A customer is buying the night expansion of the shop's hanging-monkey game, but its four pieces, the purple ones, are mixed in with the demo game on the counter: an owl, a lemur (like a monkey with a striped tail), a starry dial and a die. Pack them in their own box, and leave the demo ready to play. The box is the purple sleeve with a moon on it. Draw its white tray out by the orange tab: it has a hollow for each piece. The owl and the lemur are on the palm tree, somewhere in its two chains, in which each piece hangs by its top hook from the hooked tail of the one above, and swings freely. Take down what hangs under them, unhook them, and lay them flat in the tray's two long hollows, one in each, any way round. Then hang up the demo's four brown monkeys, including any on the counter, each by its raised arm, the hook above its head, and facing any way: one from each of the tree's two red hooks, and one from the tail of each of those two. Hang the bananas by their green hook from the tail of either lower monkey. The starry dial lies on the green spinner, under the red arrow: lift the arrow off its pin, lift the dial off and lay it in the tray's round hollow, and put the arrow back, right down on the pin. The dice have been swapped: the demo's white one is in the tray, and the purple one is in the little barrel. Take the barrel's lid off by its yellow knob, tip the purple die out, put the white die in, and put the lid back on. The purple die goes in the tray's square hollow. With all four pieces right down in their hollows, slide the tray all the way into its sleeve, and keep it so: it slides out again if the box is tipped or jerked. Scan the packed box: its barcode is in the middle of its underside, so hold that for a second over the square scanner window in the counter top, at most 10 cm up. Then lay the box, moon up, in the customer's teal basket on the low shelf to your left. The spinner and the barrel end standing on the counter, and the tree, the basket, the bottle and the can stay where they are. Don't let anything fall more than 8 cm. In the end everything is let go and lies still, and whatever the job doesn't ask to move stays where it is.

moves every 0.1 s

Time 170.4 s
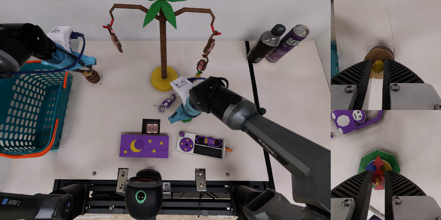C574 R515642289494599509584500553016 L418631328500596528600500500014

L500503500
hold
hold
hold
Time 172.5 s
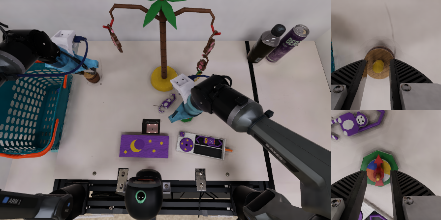C574 R515637289493599512584499554031 L418634328500596528600500500029

R513478487497507499506
R526483475496513500506
R552494479493527499511
R573506486490537498508
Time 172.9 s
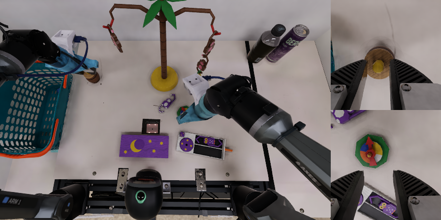C574 R525632285495599510592501539042 L418634328500596528600500500029

R583516504489542497512
R583520515489543497508
R576521522489540498505
R571522524490538499500
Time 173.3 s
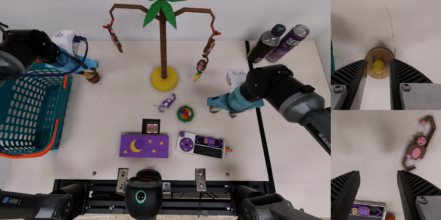C574 R551638290500600501600500494052 L418634328500596528600500500029

R555517521493530500500
R542514515494524501500
R522508507496514501500
R510504502497507501500
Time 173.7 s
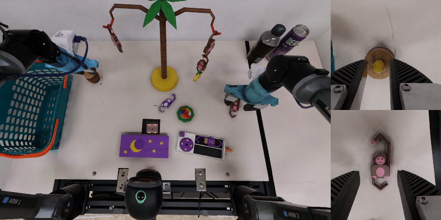C574 R564642296499600498596500470052 L418634328500596528600500500029

R502502499497503500500
R501501498498502500500
R501501498498502500500
R501501498
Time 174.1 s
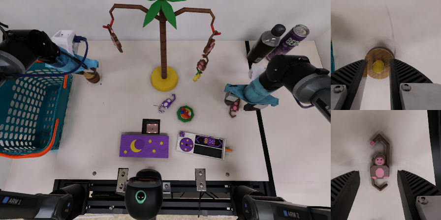C574 R564642296499600497595500469052 L418634328500596528600500500029

R501501498
hold
hold
hold
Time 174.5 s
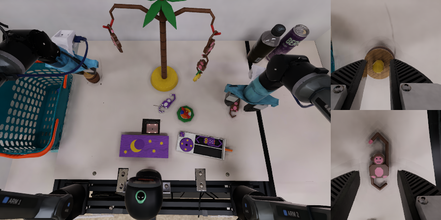C574 R564642295499600496595500468052 L418634328500596528600500500029

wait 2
R500506500 L500493500
R499513499 L500486499
R500516500500500500495 L500482499
R500518499500500500495 L500483496
R500513500500500500492 L500490495
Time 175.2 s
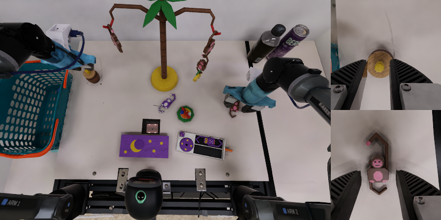C574 R564646295499600494595499468047 L418629329500595530600500500029

R499508500500500500492 L500496495
R499504500501500500492 L500500495
R500503500501500500492 L500501496
R500503500501500500492 L500501496
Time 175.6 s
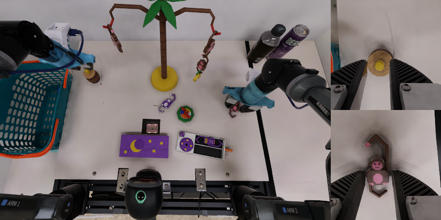C574 R564647295499600494595499468035 L418628329500595530600500500029

R499503499501500500492 L500501496
R499502499501500500492 L500501496
R500501499500500500492 L500501498
R500501499500500501495
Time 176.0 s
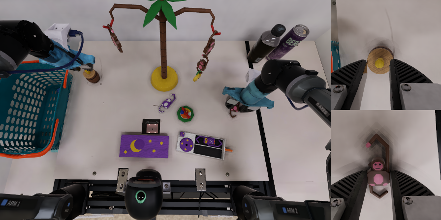C574 R564647295499600495595499468030 L418628328500596528600500500029

R500501499500500500495
R500501500500500500506
hold
hold
